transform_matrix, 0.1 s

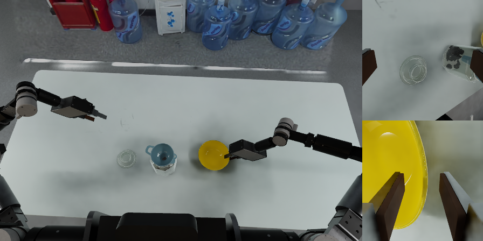R 384 -278 50, 2 50 -86, -8 -86 -50, 27. L 489 314 237, 6 -56 -83, -14 -83 55, 74. Camera 30 -46 1162, 44 0 -90, 2 -100 1
right matrix: 0.996 -0.082 0.019 0.384 -0.080 -0.860 0.504 -0.278 -0.025 -0.503 -0.864 0.050; gripper: 0.027
left matrix: 0.989 -0.136 0.062 0.489 -0.079 -0.825 -0.559 0.314 0.128 0.548 -0.827 0.237; gripper: 0.074

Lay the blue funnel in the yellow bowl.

right matrix: 0.992 -0.123 0.014 0.385 -0.114 -0.857 0.503 -0.280 -0.050 -0.501 -0.864 0.082; gripper: 0.028
left matrix: 0.989 -0.135 0.062 0.489 -0.077 -0.825 -0.559 0.314 0.127 0.548 -0.827 0.237
